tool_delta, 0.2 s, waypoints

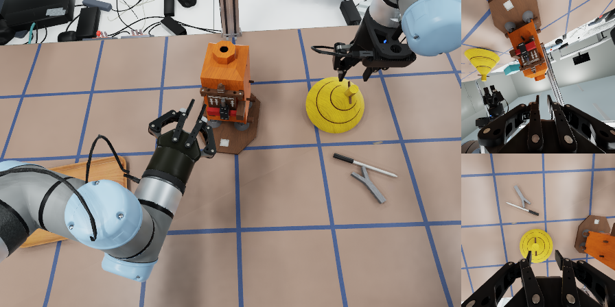R 260 570 460, -3 100 2, -100 -3 2, 55. L -94 493 330, 29 7 96, -89 -34 29, 21. Camera 798, -5 91 42, 100 5 0

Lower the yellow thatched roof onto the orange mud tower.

R497482506505500497499 L485510491503501507499
